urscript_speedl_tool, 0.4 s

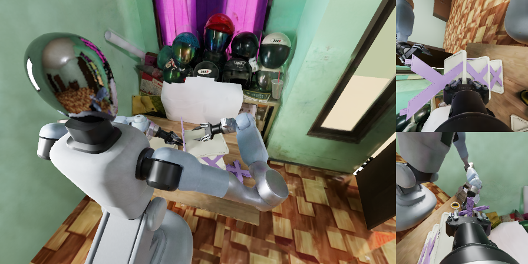R -23 651 720, -85 48 22, -9 -55 83, 55. L -91 783 777, 84 55 -3, -55 83 -10, 17. Camera 1134, 0 66 75, 100 0 0

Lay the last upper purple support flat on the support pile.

speedl(in_tool([0.012, 0.036, 0.054, 0.05, 0.08, -0.13]), a=5) # right
rq_move(118) # right
speedl(in_tool([0.000, 0.000, 0.000, 0.00, 0.00, 0.00]), a=5) # left
rq_move(255) # left
